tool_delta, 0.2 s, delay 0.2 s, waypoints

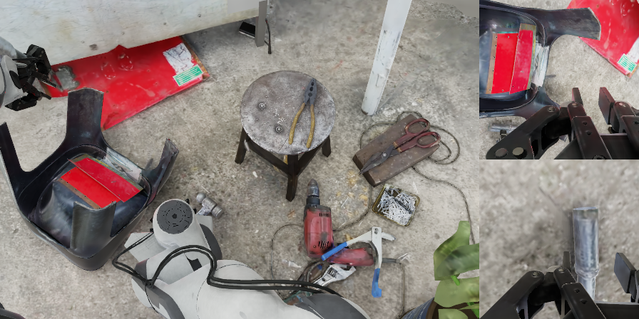R -177 1164 300, -15 98 11, -70 -19 69, 47. L -406 798 530, 12 95 29, 36 -31 88, 24. Camera 1226, 0 91 42, 100 0 0

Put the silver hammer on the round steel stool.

R440499483508501499501 L500499500500499500501
